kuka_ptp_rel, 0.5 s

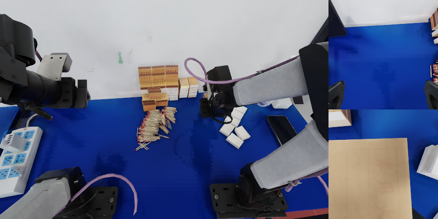R joints 12 88 32 -7 7 10, 308 -183 23, 48 -2 -88, 1 -100 2, 35. L joints 9 49 51 -59 4 7, 221 250 206, 55 1 -83, 1 -100 0, 88. Camera -86 7 546, 61 -2 -79, -3 -100 1

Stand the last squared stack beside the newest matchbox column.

R: PTP_REL {A1 -1.24, A2 1.41, A3 1.07, A4 0.42, A5 -0.47, A6 -1.11}
R: GRIP(30.8)
